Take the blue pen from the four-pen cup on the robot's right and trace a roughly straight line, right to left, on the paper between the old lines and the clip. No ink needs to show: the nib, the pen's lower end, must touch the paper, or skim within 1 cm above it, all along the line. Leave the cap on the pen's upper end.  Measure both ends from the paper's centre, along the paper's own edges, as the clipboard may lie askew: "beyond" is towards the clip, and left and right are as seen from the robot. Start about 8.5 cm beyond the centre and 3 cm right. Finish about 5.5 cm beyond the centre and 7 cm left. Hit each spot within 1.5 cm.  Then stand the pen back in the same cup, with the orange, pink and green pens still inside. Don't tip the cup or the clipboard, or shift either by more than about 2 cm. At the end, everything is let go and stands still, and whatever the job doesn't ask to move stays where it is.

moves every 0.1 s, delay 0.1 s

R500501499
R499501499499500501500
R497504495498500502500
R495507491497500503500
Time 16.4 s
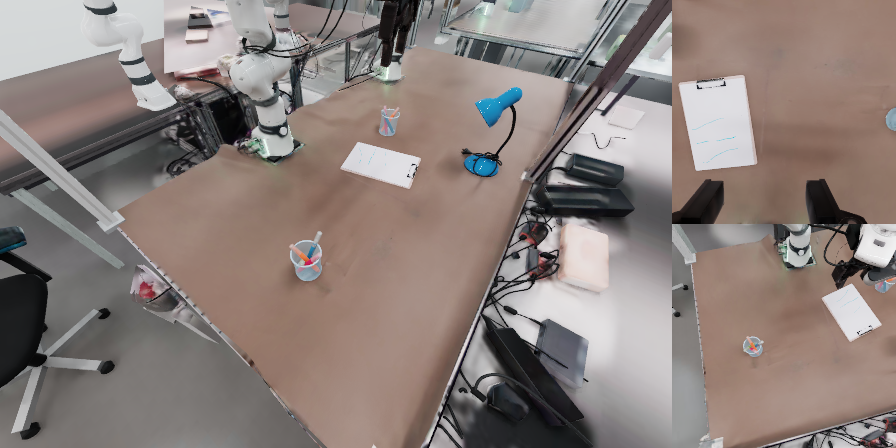C552 R535557423499600505448504415063e444508492

R490515481495500505500
R487521473494500506500
R481531461494501507500
R476538452493500508500
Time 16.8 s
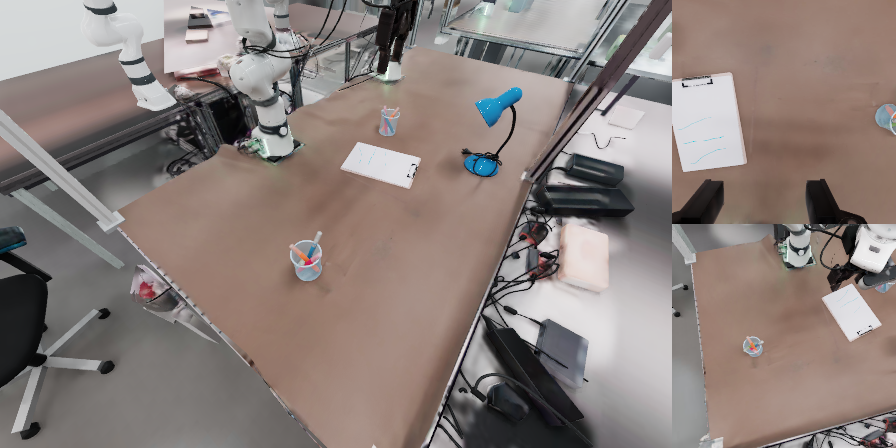C552 R532561419495600502447499415063e444508492

R470545443493500509493
R467550438493499509493
R465553435493499509485
R464554434492498510491
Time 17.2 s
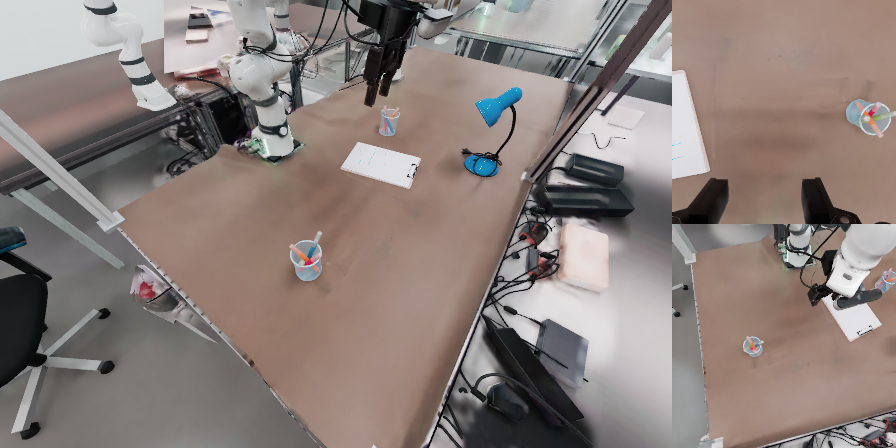C552 R523575403486599495446488417056e447509489

R464555435492498510485
R464556436493498510493
R465557438493498509490
R464558438493498509500
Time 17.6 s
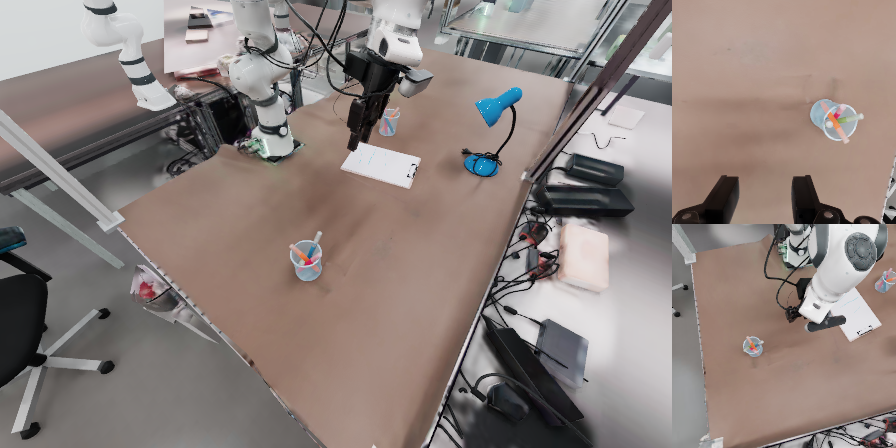C552 R513593384477597488447477418041e451510483

R464560442494498509500
R465561445494498508500
R468561454495498507500
R470559461496498507500
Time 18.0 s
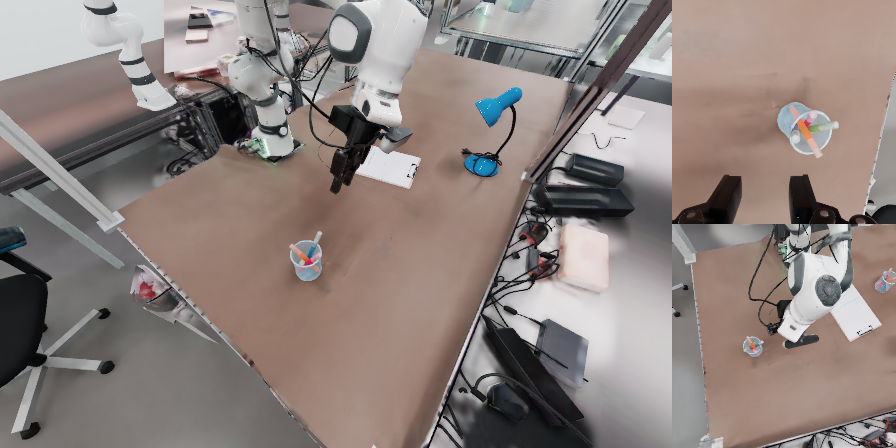C552 R502612367470594482449468420037e456514475

R475551473497498506500
R479544480497498504500
R485531486497499503500
R488520490497499502500
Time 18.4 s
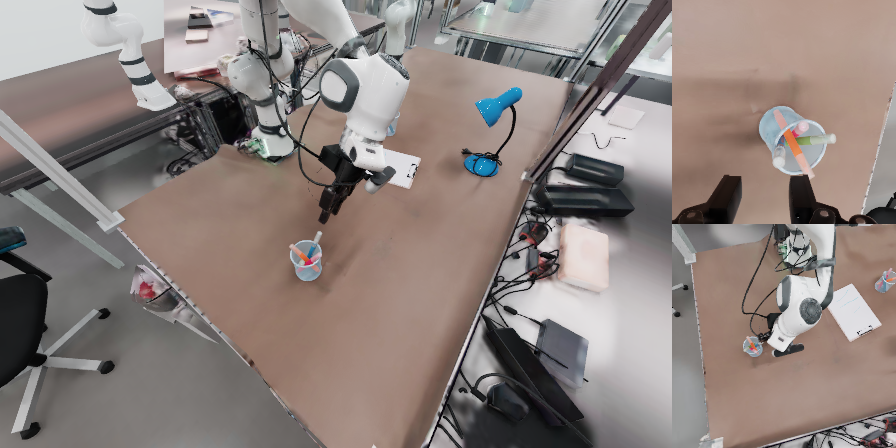C552 R495628360466592480451465420037e461518469

R492509493
R494503495
R496499496
R496498496
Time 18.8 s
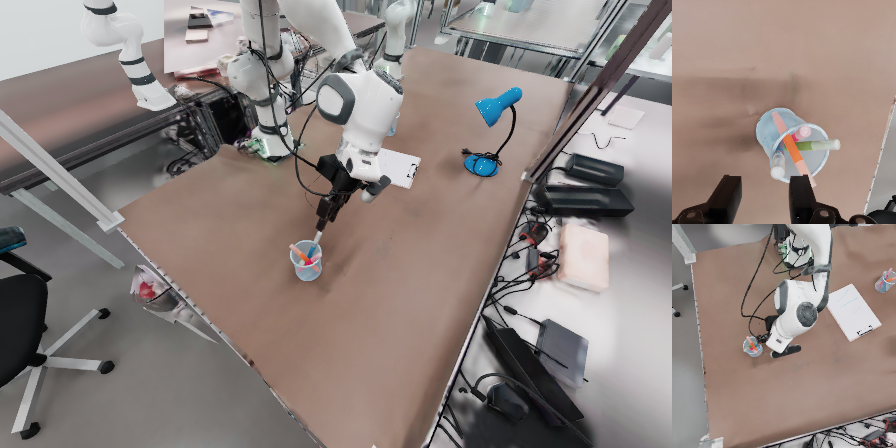C552 R493634358465591479452464420037e462520467

R496498496
R496498496
R496498496
R496499497
R498500499
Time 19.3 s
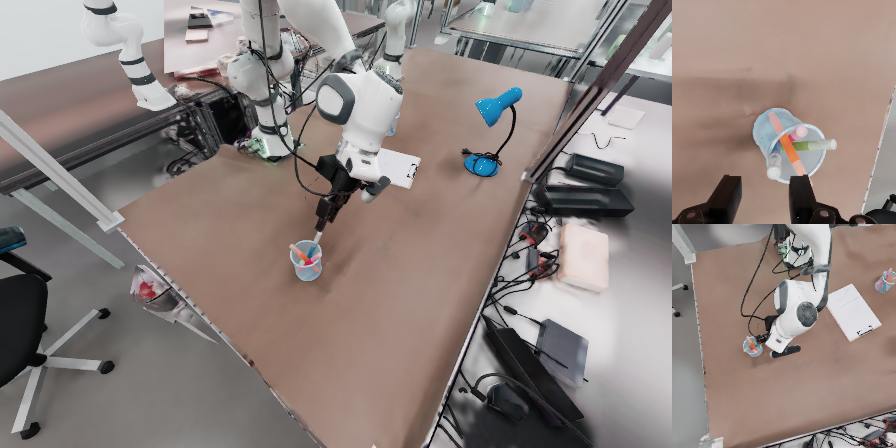C552 R493633358465591478453463420037e462520467

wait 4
R500499501
R500500501
R498502500
R497505499
R494510497
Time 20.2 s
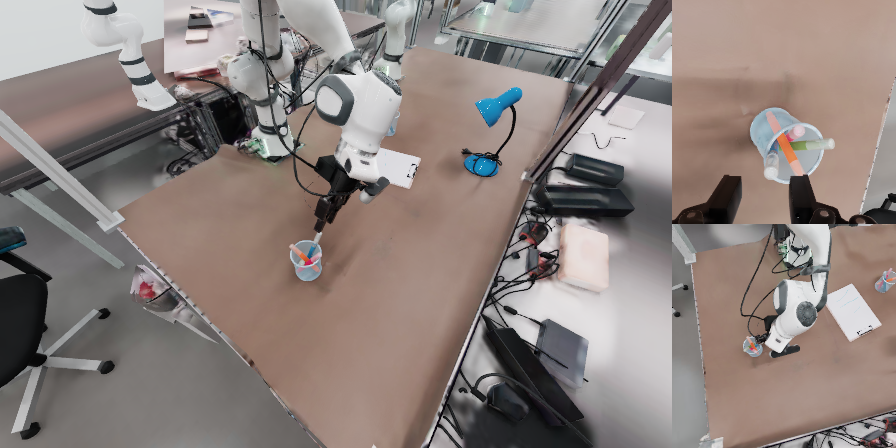C552 R492634357465591477452462421037e462520467

R492514495
R491520493
R490524492
R492519493
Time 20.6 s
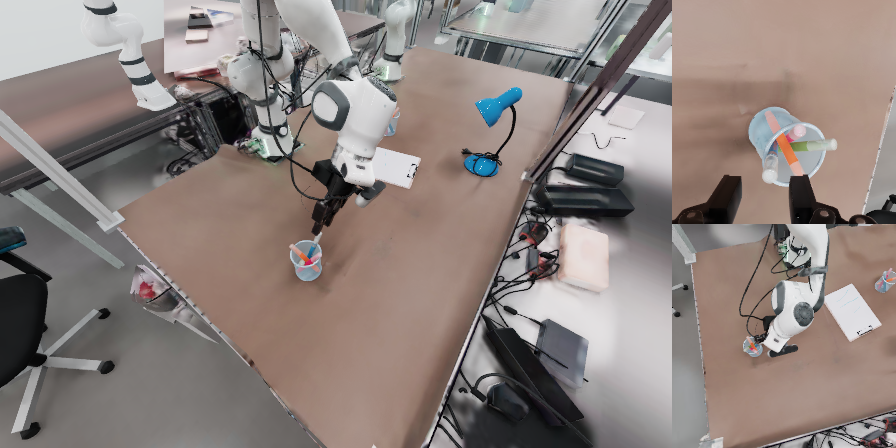C552 R490636357465591477452462421037e462520466

R493518493
R494516493
R495514493
R495513494
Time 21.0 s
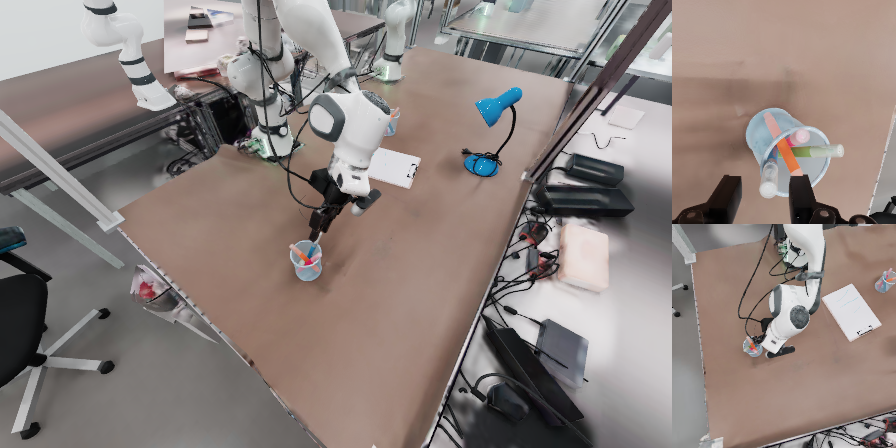C552 R488642355465591477452462421037e463522464

R495512494
R495512495
R496510495
R496509495
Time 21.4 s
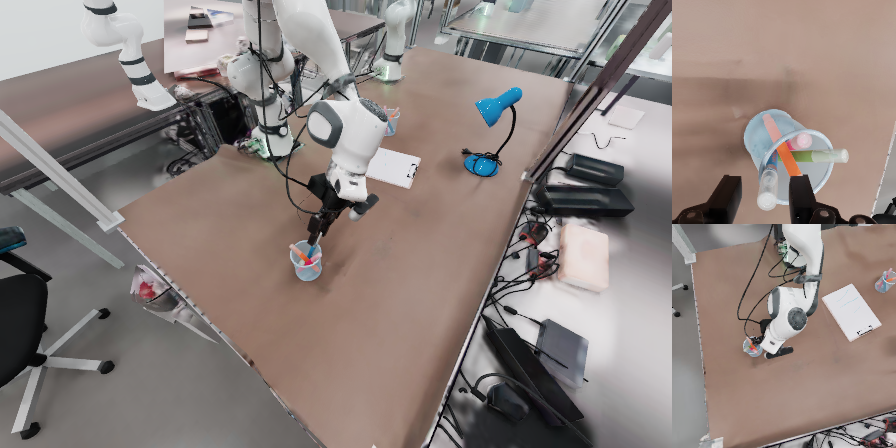C552 R487646354465591477453462421037e464523463

R496508495
R497507496
R497505496
R498504497
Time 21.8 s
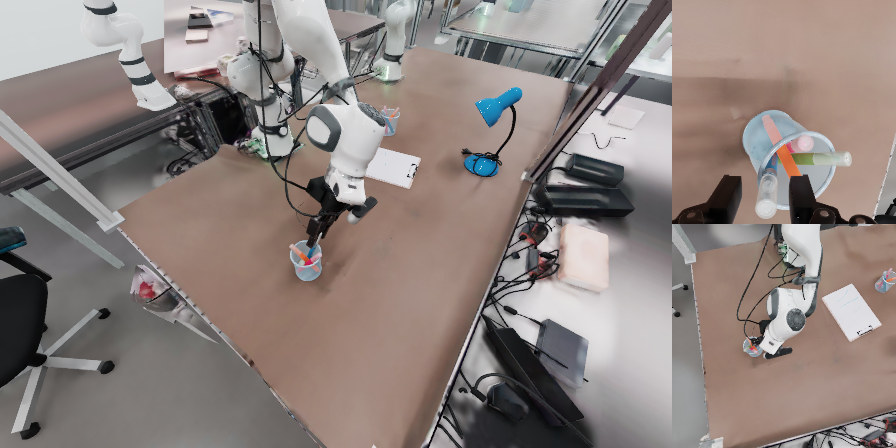C552 R486647354465591477453462421037e464524462

R498503497
R498502497
R498502497
R498502497
R499502497
R500502498
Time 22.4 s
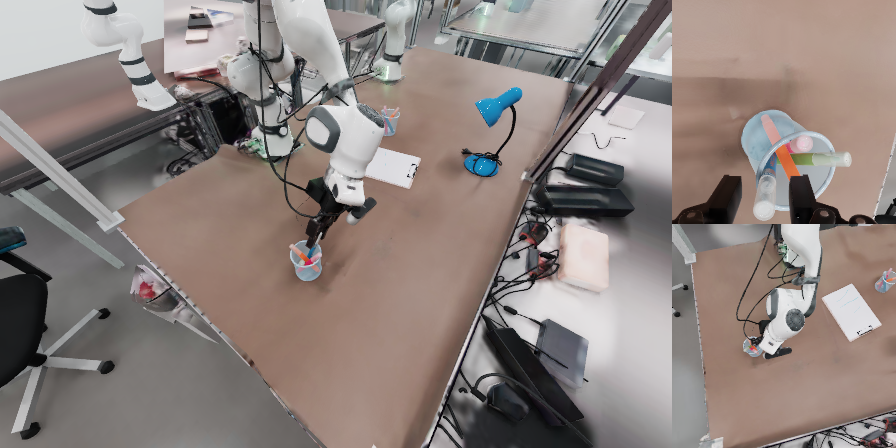C552 R485648354465591477452462421037e464524461

R501501499
hold
hold
hold
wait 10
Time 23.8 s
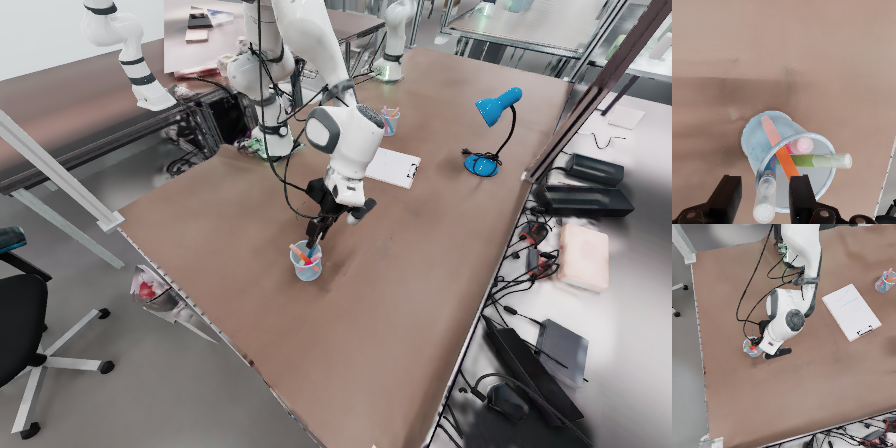C552 R485648353465591477453462421037e464524461

hold
R499501499501500500462
R499501500501500500462
R499501500501500500463
R500500501501500500473
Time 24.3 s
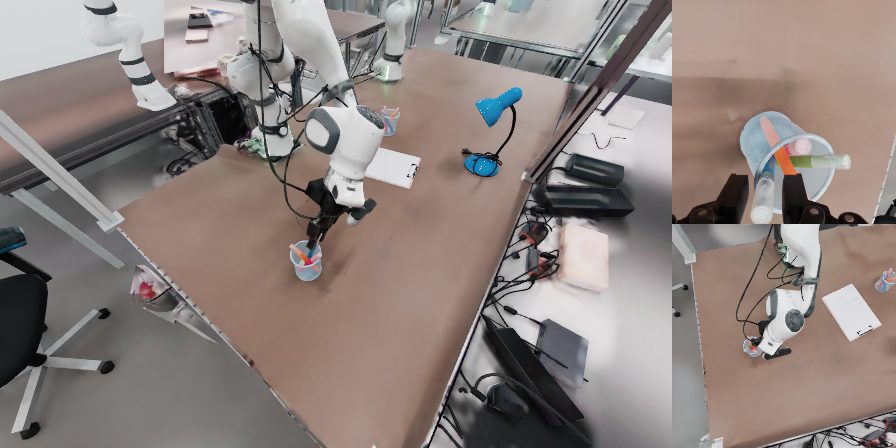C552 R485648353465591477452462421027e464524461

R500500501501500500484
R500500501501500500485
R500500501501500500485
R500500501501500500485
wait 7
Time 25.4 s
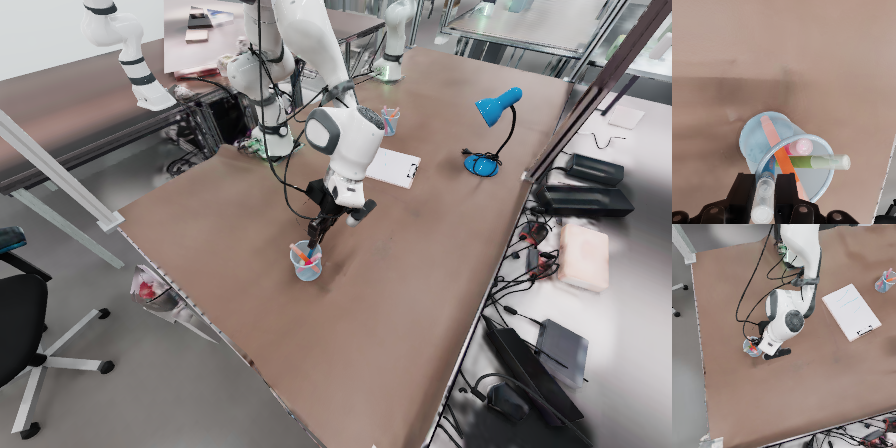C552 R485648353464591477452462421015e465524461

hold
hold
hold
hold
hold
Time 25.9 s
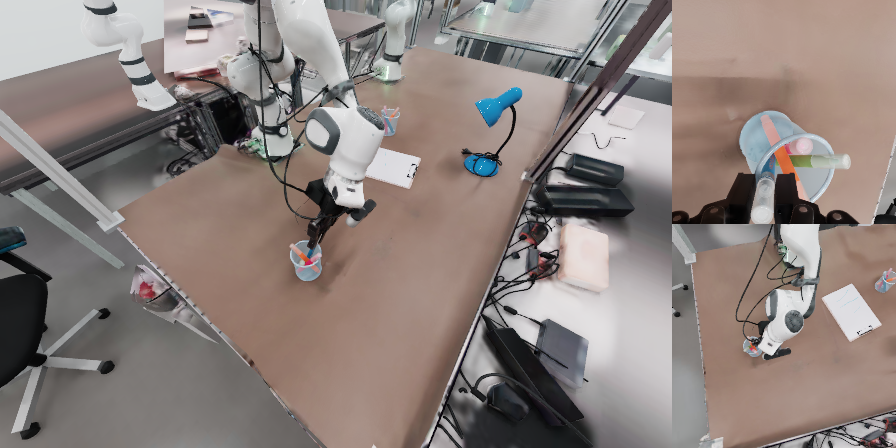C552 R485648353464591478452462421015e465524461

hold
R501499501
R501498501
R502494502
R503490503
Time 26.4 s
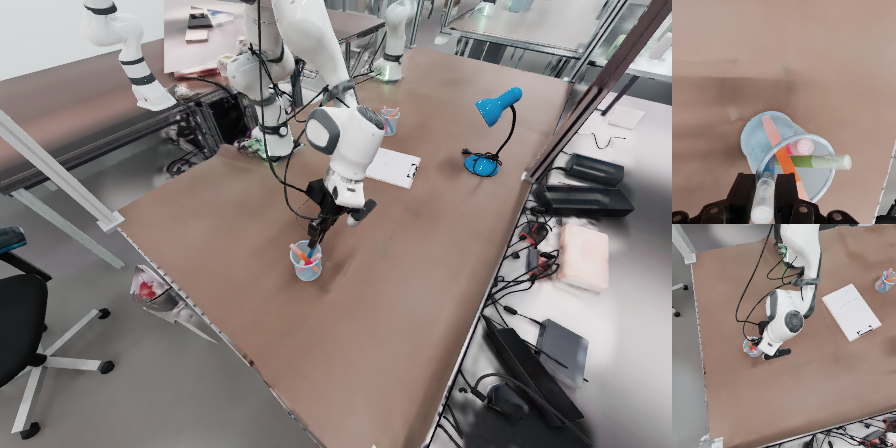C552 R485648353465591478452462421015e465524461

R506482505
R508474507
R511465511
R513457513
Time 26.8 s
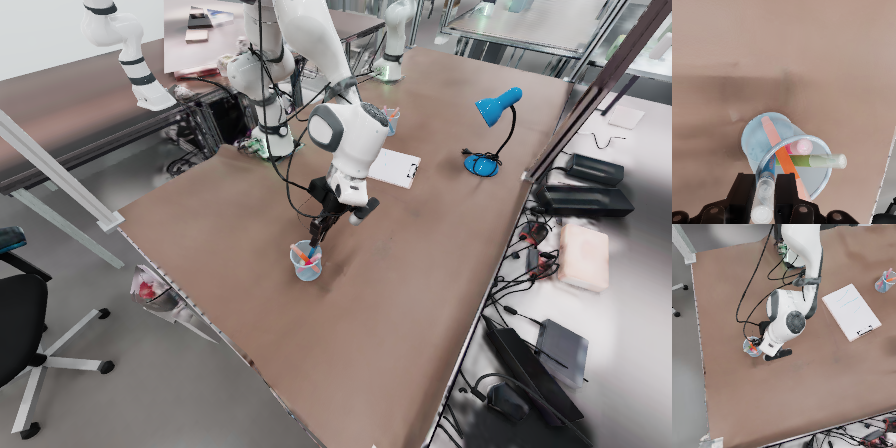C552 R487646353464591478452462421015e465524461

R515450516
R516447518
R516445519
R517444519
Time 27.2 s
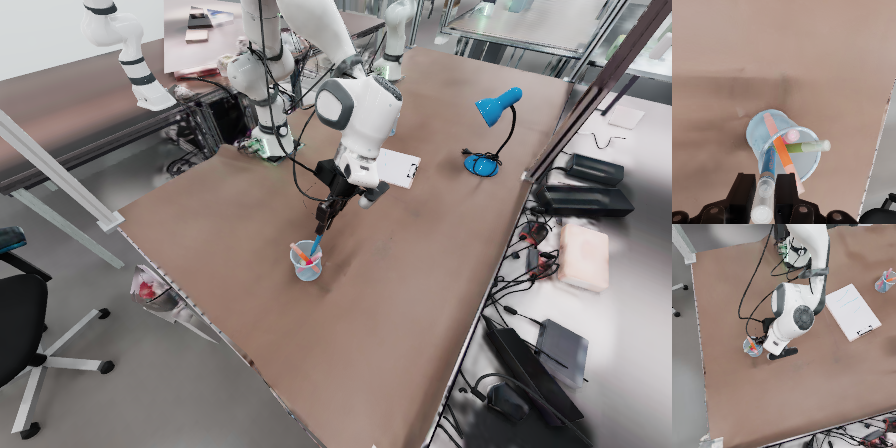C552 R492633355464591479452462421015e462520466

R520448524
R523452528
R529466539
R533478548
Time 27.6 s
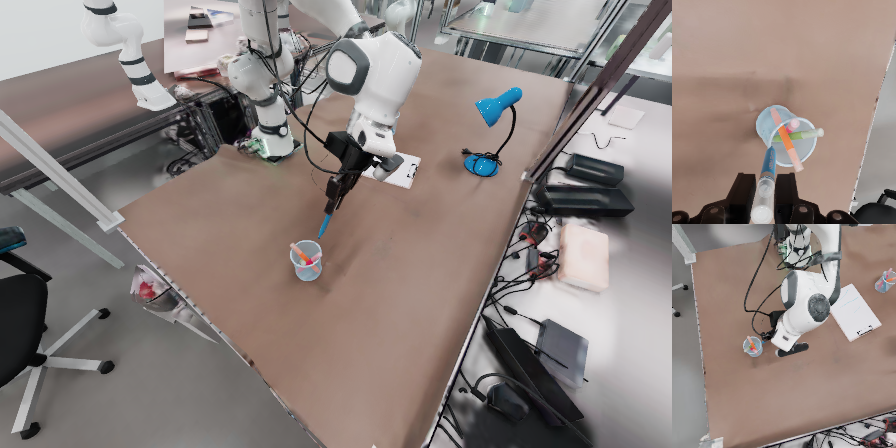C552 R498620360464591479453463420015e460517471

R537491559498501497490
R538500566498502496490
R536504574498501494490
R534504578499501493490
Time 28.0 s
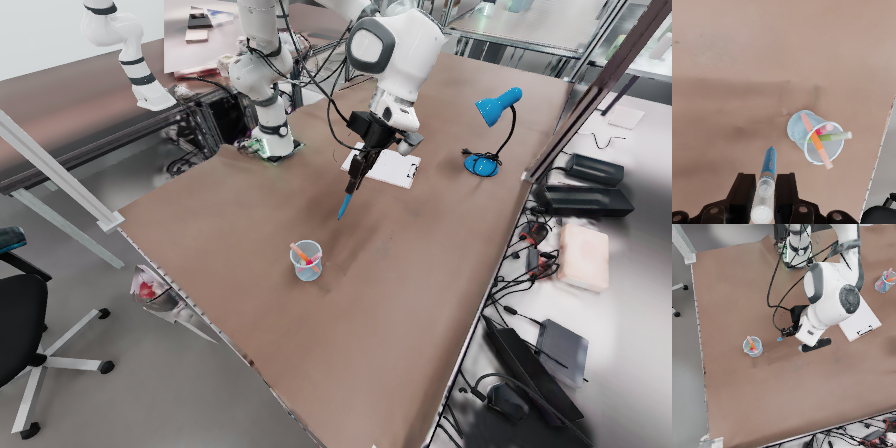C552 R513616376467592479454464419015e459515477

R533503579499501492490
R533502578498501490490
R533503577498501489490
R533505576498500488490
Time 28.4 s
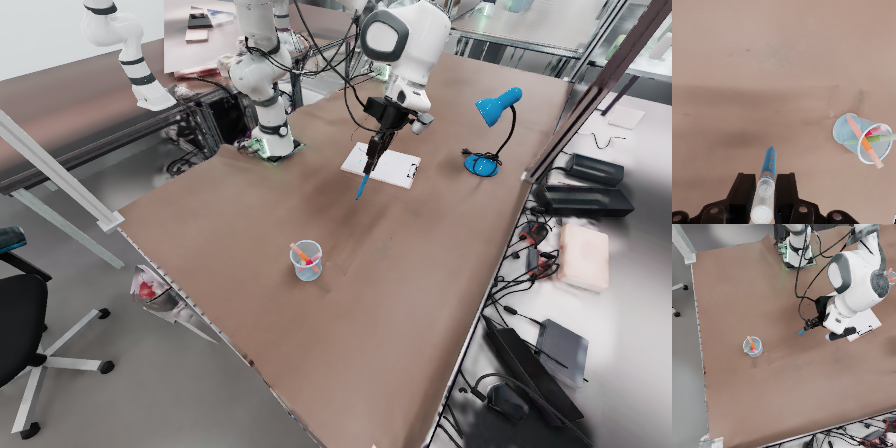C552 R525617396471594480453468418015e457512483

R533505576498500488490
R533506575498500488490
R534506574498500488490
R534506573498501488490
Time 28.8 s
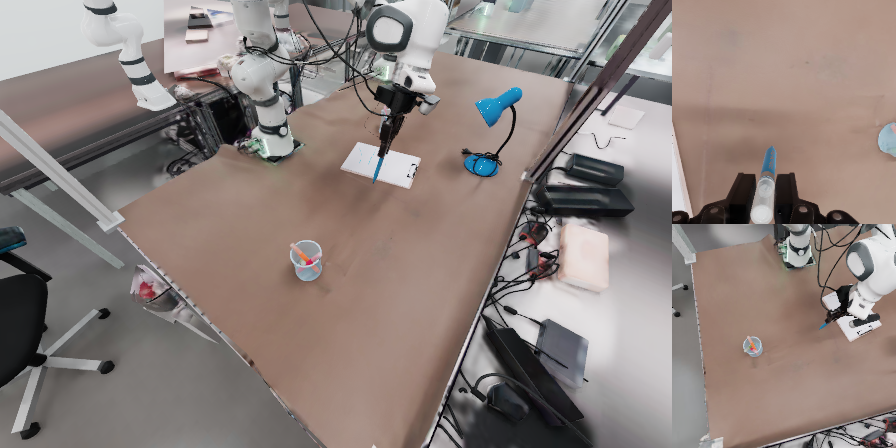C552 R539620421482596480453474416015e454510490

R535508571498501490490
R535510569498501491490
R535513566498502492490
R536517562498502494490
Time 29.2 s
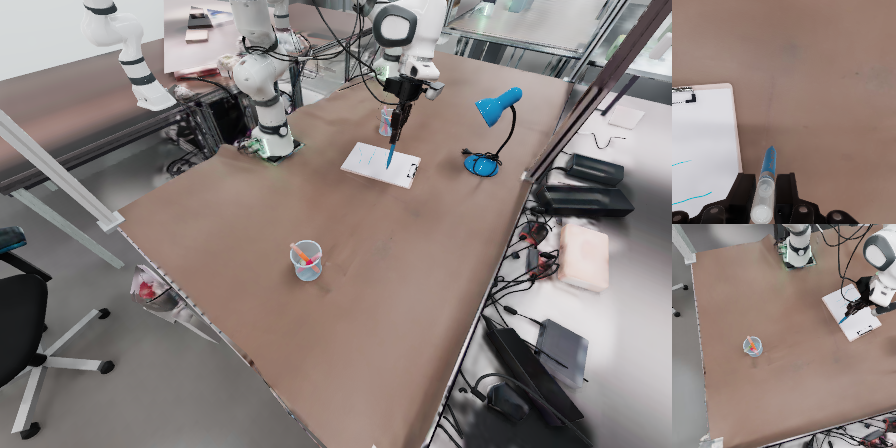C552 R551622440489597480452477415015e454509493

R534525554499503495490
R534533548499503497490
R530537535499503497490
R527538526499503498490
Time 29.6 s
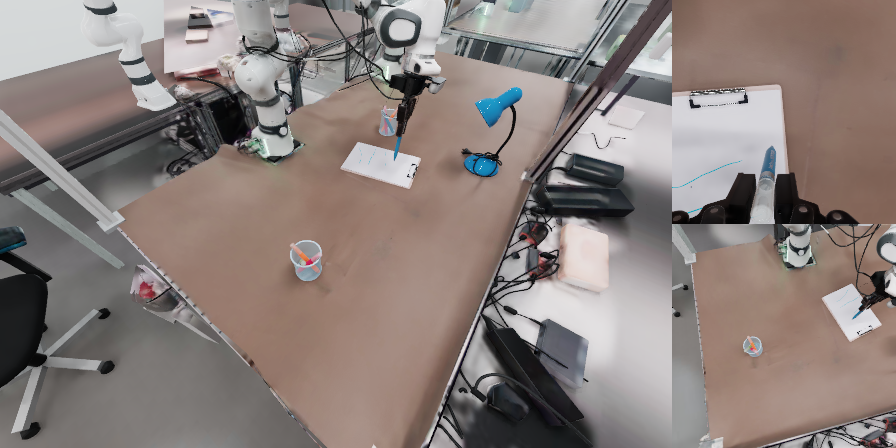C552 R561628461492598480452479415015e458510495

R521530515498503498490
R517522508497503498490
R512512502497502498490
R510505500496502497490
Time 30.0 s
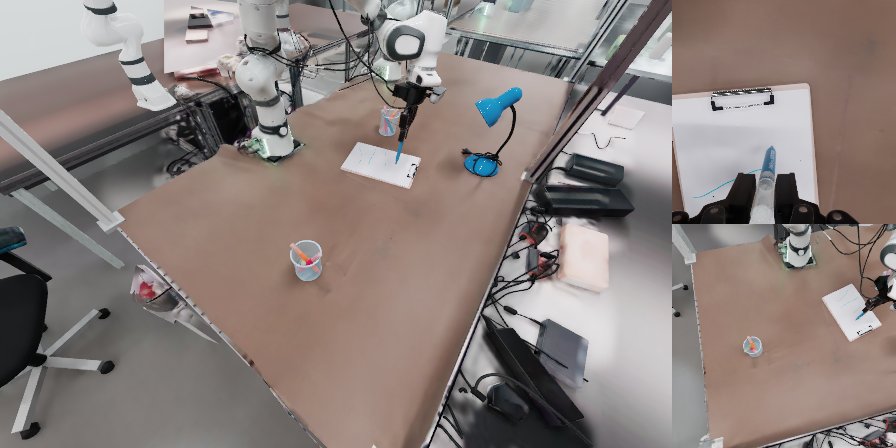C552 R566638467492598482451480415015e466513494

R507501498496502497490
R506500498496502497490
R505500498496501497490
R505500498496501497490
R505500498496501497490
R504500498496501497490
R504500498496501498490
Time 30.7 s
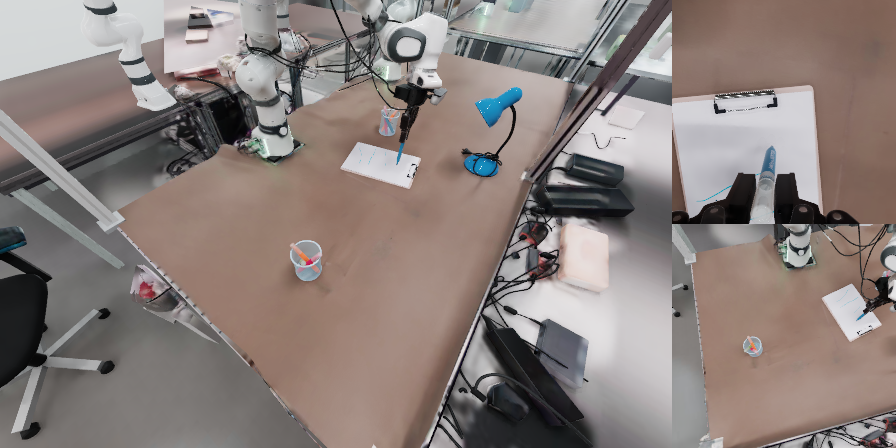C552 R567639467492598482451480415015e467514494

R502501498496501498490
R502501498496501498490
R502501497497501498490
R501501498497501498490
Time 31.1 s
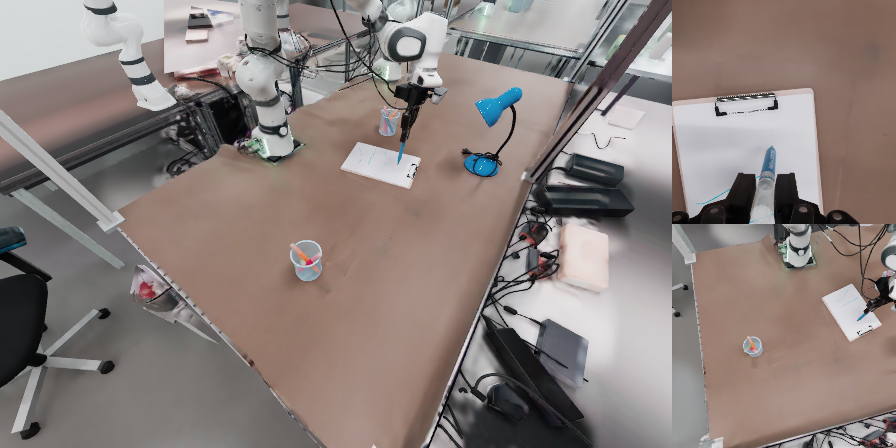C552 R567638467493598481451480415015e467514494

R501501497497501499490
R501501497497501499490
R501501497497501499490
R501501497497501499490
R501501497497501499490
R501502498
R500502499
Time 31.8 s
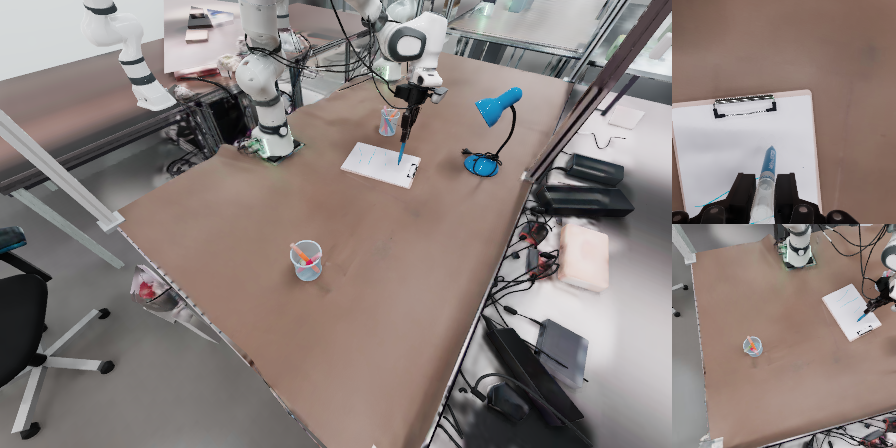C552 R568638467493598479450479416015e467514494

hold
R499501498
R499501498
hold
hold
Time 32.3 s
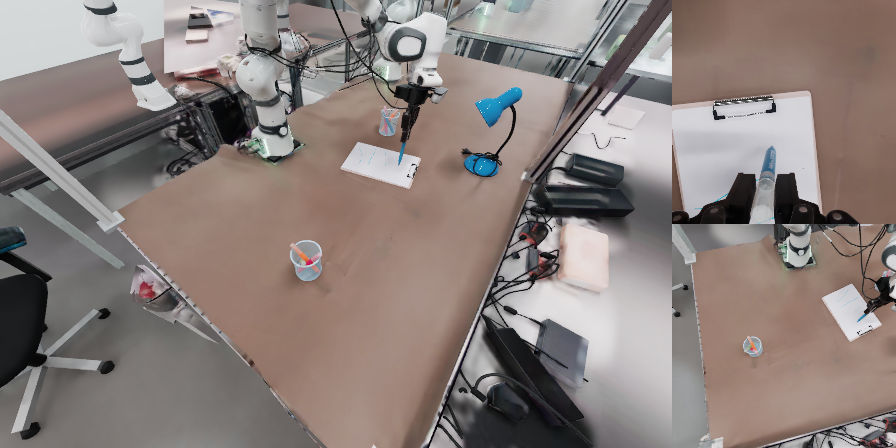C552 R568638467493597479450478416015e467514494

hold
hold
hold
hold
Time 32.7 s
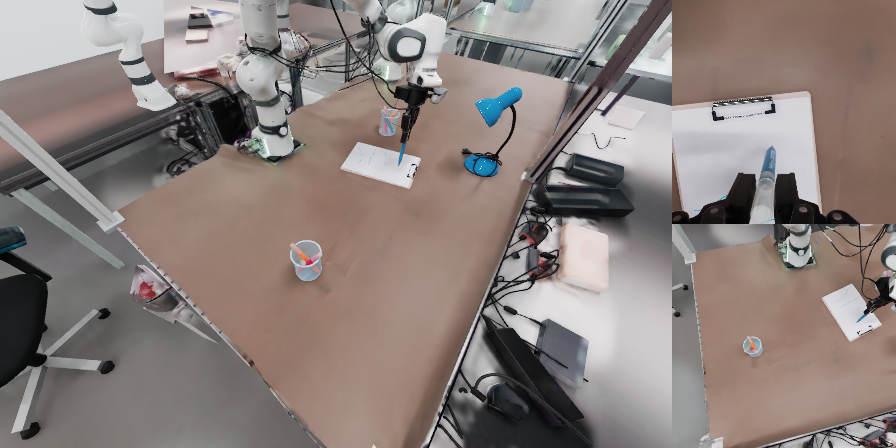C552 R568639467493597479450478416015e467514494

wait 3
R500500500
R500504500
R500508500
R500513500
R501517499
R502518499
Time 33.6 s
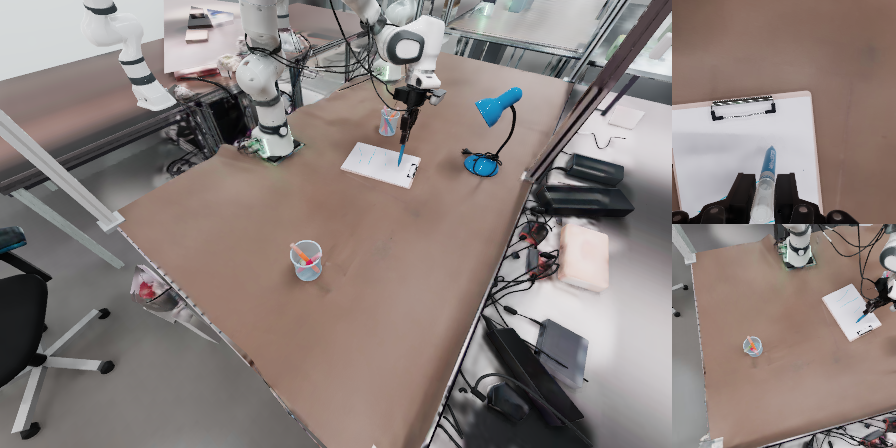C552 R568640467494597478450478416015e467514494

R503517499
R503513500
R503508500
R503504500
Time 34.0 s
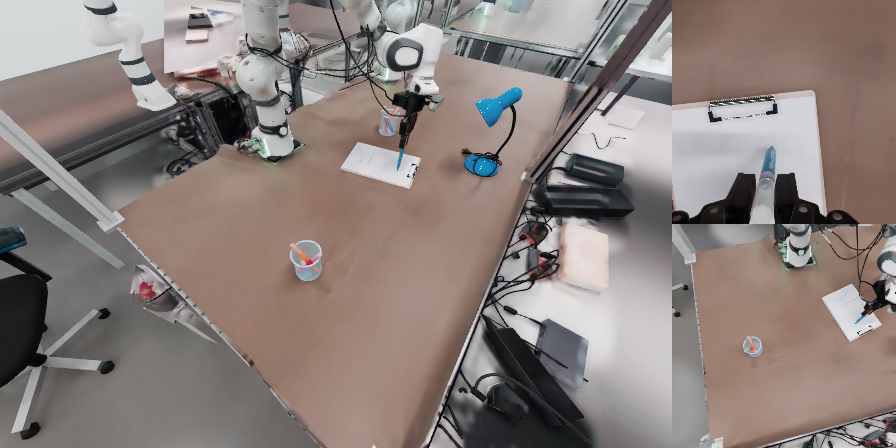C552 R568645467494597478450478416015e470515493

R503502500
R503501502
R503501504
R504501508
R504501512
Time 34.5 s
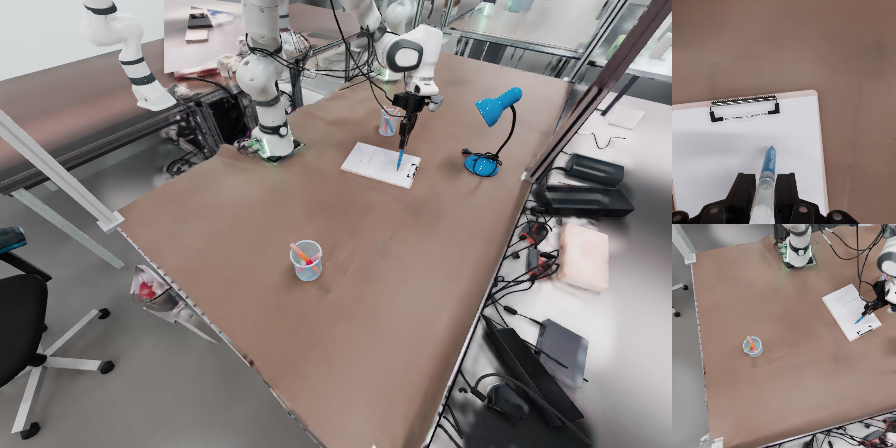C552 R568645467494597478450478416015e470515494

R504501517
R505501521
R505501523
R504501525
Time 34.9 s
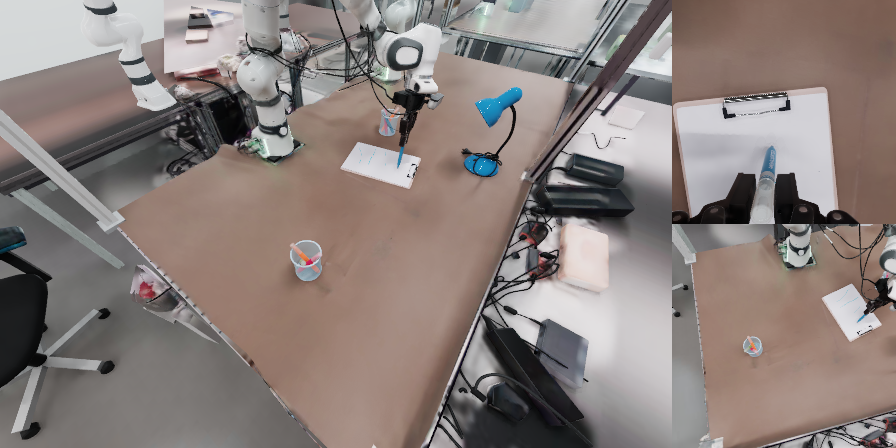C552 R569646472494597478450478416015e471515495

R504500526
R504500526
R504500525
R504499524
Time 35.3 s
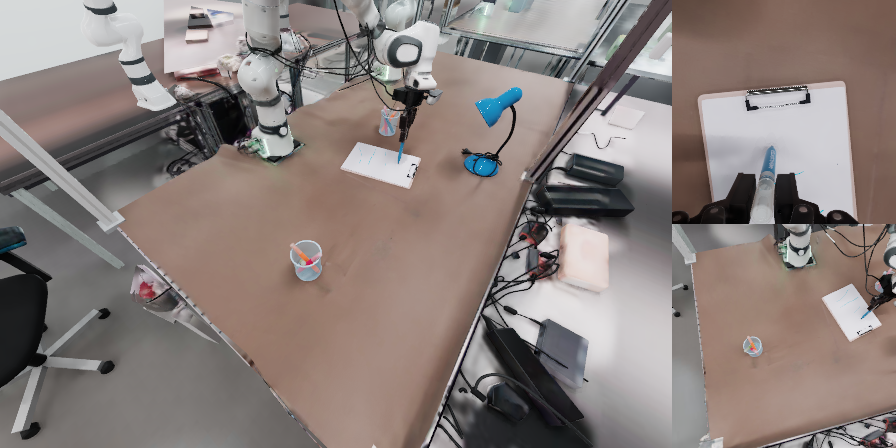C552 R570646480496598478450479416015e471515496

R502499517
R502499515
R502499513
R502499513
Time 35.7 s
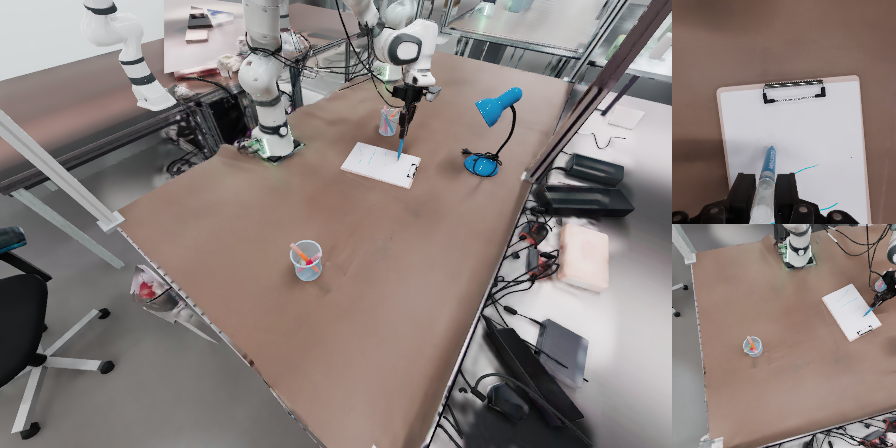C552 R571646485496598478450479416015e471516498

R502499510
R502499510
R502498509
R502498510
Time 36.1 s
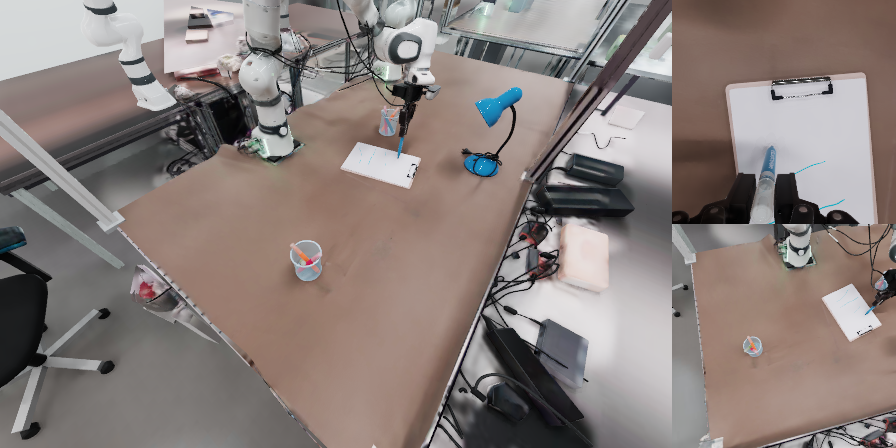C552 R571646488496598478450479416015e472516498

R502498509
R501499508
R501499507
R501499506
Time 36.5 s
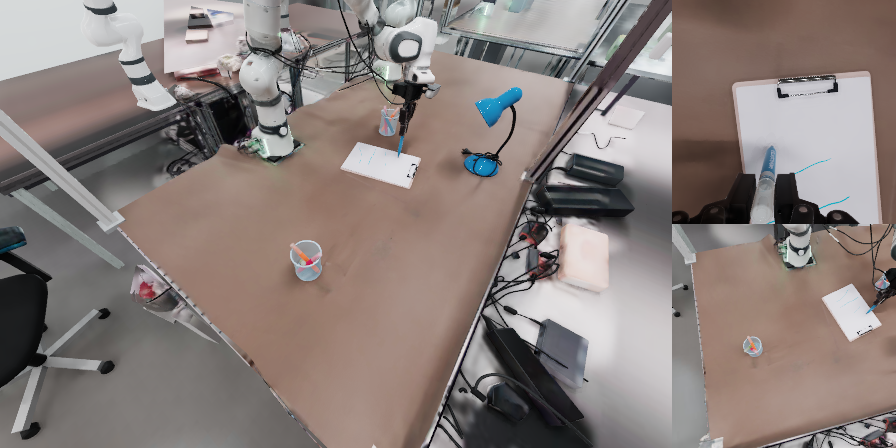C552 R572646491496598478450479416015e472516499

R501499505
R500499503
R500499502
R500498502
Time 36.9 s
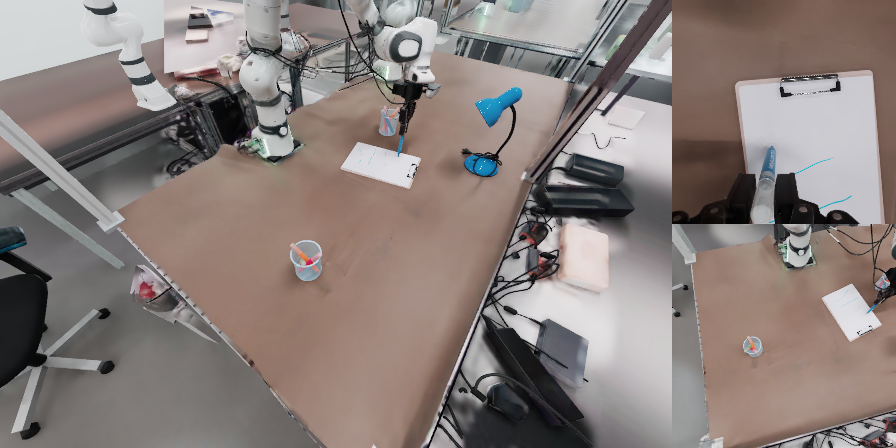C552 R572646492496598478450479416015e473516499

R500498502
R500498502
R500498502
R500498502
R501499502
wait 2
